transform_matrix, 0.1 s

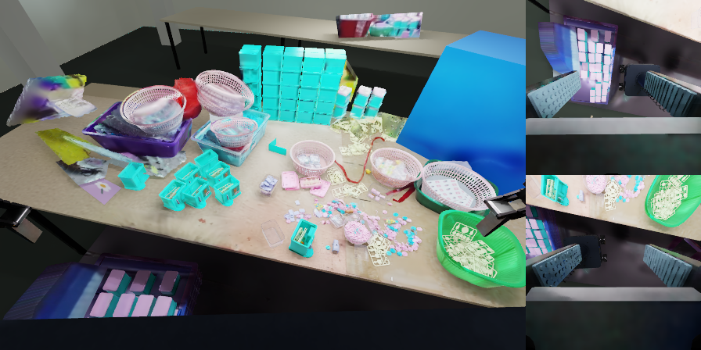R 314 -466 459, -3 2 -100, -6 -100 -1, 84. L 322 455 461, 1 -2 -100, 1 -100 2, 84. Base. Camera 108 -3 845, 69 -2 -73, -2 -100 0
right matrix: 0.998 -0.064 -0.025 0.314 -0.064 -0.998 0.015 -0.466 -0.026 -0.014 -1.000 0.459; gripper: 0.084
left matrix: 1.000 0.010 0.007 0.322 0.010 -1.000 -0.017 0.455 0.007 0.017 -1.000 0.461; gripper: 0.084
base: 0.000 0.000 0.000

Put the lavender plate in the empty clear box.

right matrix: 0.998 -0.065 -0.024 0.315 -0.064 -0.998 0.015 -0.467 -0.025 -0.013 -1.000 0.459
left matrix: 1.000 0.011 0.005 0.322 0.011 -1.000 -0.018 0.455 0.005 0.018 -1.000 0.461
base: 0.010 0.000 0.007
